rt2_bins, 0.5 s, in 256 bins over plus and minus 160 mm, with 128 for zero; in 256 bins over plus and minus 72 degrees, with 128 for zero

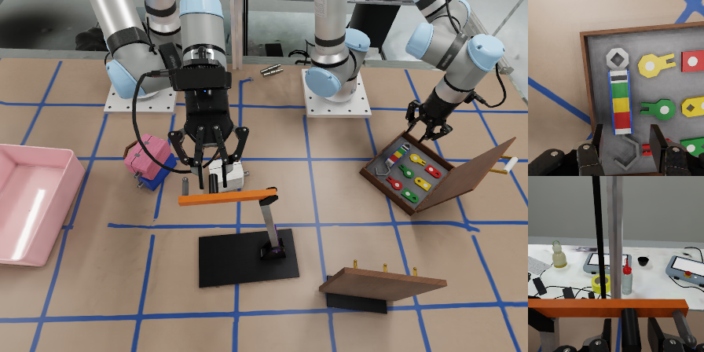R 623 -41 399, 90 8 -42, 9 -100 0, 35. L 310 551 139, 0 1 -100, 83 56 0, 45. Camera 866 12 838, -50 7 -86, 3 100 6

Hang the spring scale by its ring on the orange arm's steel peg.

0 128 128 127 128 128 128 153 128 128 128 128 128 127 128
